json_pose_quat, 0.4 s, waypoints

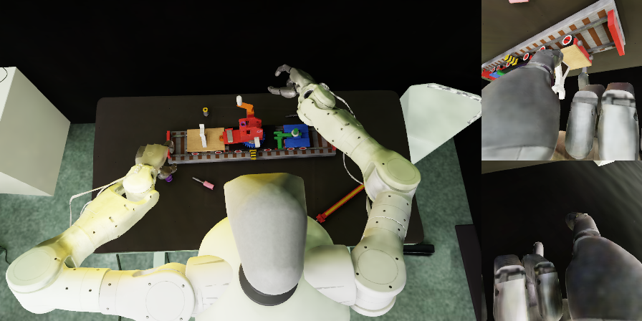R 660 -97 177, 32 70 -64, -87 49 10, 52, tips -37 -65 203, -34 -125 202, -15 -76 99, 4 -80 92, 22 -87 79. L 412 268 161, 19 -23 -95, 98 15 16, 37, tips -36 82 196, -34 126 195, -12 79 97, 5 80 91, 24 86 80. Camera 3 52 1301, 32 -1 -95, -7 -100 -1
{"right": {"position": [0.660, -0.097, 0.177], "rotation": [0.342, -0.439, 0.791, 0.253], "gripper": 0.052, "thumb": [-0.037, -0.065, 0.203], "index": [-0.034, -0.125, 0.202], "middle": [-0.015, -0.076, 0.099], "ring": [0.004, -0.080, 0.092], "little": [0.022, -0.087, 0.079]}, "left": {"position": [0.412, 0.268, 0.161], "rotation": [0.152, 0.652, 0.743, -0.024], "gripper": 0.037, "thumb": [-0.036, 0.082, 0.196], "index": [-0.034, 0.126, 0.195], "middle": [-0.012, 0.079, 0.097], "ring": [0.005, 0.080, 0.091], "little": [0.024, 0.086, 0.080]}}

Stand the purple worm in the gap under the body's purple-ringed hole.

{"right": {"gripper": 0.054, "thumb": [-0.037, -0.066, 0.203], "middle": [-0.015, -0.076, 0.100]}, "left": {"position": [0.382, 0.322, 0.059], "rotation": [0.216, 0.524, 0.813, -0.132], "gripper": 0.039}}
